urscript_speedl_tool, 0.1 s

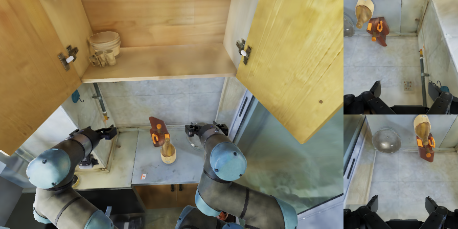R 111 515 428, -3 55 84, -100 -1 -3, 88. L -299 510 413, -5 55 83, -100 -1 -5, 88. Camera 1123, -2 73 69, 100 3 0

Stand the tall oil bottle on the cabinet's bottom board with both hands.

speedl(in_tool([0.020, 0.027, 0.030, -0.05, -0.07, -0.06]), a=5) # right
rq_move(0) # right
speedl(in_tool([0.026, -0.017, 0.038, 0.08, -0.06, 0.03]), a=5) # left
rq_move(0) # left
